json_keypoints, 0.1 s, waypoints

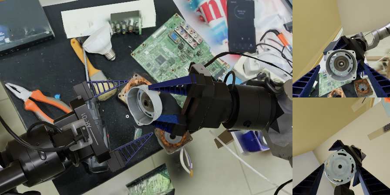R 353 46 228, 12 96 24, -55 27 -79, 74. L 340 68 238, 39 -92 -7, -91 -37 -20, 102. Camera 185 59 1022, 22 -1 -98, -6 -100 0
{"right": {"points": [338.4, -70.0, 198.8, 378.8, 32.9, 264.8, 327.7, 58.1, 190.5]}, "left": {"points": [292.9, 178.2, 246.8, 284.4, 45.5, 225.9, 395.2, 90.7, 250.5]}}

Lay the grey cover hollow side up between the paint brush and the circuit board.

{"right": {"points": [338.7, -70.2, 199.6, 367.3, 38.7, 248.7, 339.0, 52.4, 206.5]}, "left": {"points": [293.7, 174.0, 245.2, 284.7, 41.0, 224.0, 396.6, 86.7, 249.0]}}
